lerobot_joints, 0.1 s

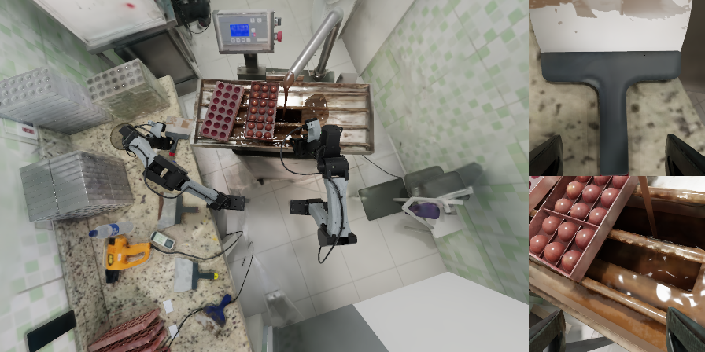R joints 8 67 77 -56 -27 -1, 288 -112 308, 53 54 -65, 44 -84 -32, 64. L joints 55 122 99 -58 21 59, 306 563 88, 38 -7 -92, -11 -99 3, 64. Camera 36 -21 1075, 11 5 -99, 7 -100 -4
{"right_j1.pos": 8.2, "right_j2.pos": 67.4, "right_j3.pos": 76.6, "right_j4.pos": -56.5, "right_j5.pos": -26.9, "right_j6.pos": -1.0, "right_grip.pos": 65, "left_j1.pos": 55.3, "left_j2.pos": 121.8, "left_j3.pos": 99.2, "left_j4.pos": -57.6, "left_j5.pos": 20.8, "left_j6.pos": 59.2, "left_grip.pos": 65}

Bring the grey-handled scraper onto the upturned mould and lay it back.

{"right_j1.pos": 8.2, "right_j2.pos": 67.4, "right_j3.pos": 76.6, "right_j4.pos": -56.5, "right_j5.pos": -26.9, "right_j6.pos": -1.0, "right_grip.pos": 65, "left_j1.pos": 55.8, "left_j2.pos": 120.2, "left_j3.pos": 100.7, "left_j4.pos": -60.0, "left_j5.pos": 20.7, "left_j6.pos": 59.4, "left_grip.pos": 65}
